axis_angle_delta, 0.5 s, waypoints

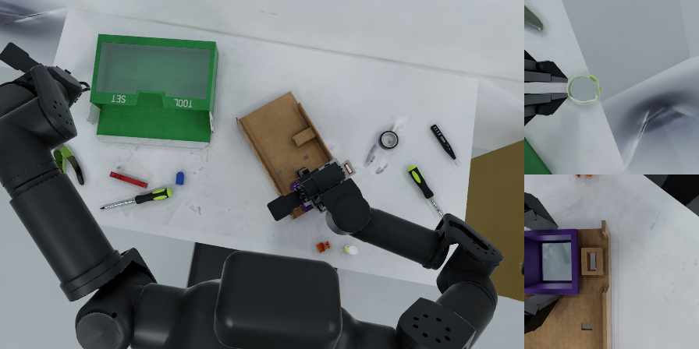R 284 -74 45, 0 1 -100, 76 65 1, 80. L 437 631 85, 20 46 -86, 92 -39 0, 14. Camera 153 29 1191, 13 3 -99, 17 -98 0

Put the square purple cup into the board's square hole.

right position: 0.0 0.0 0.0; rotation: -0.28 0.96 -0.08 0.4; gripper: 9.1
left position: 0.0 0.0 0.0; rotation: -0.10 -0.99 -0.05 0.1; gripper: 8.4
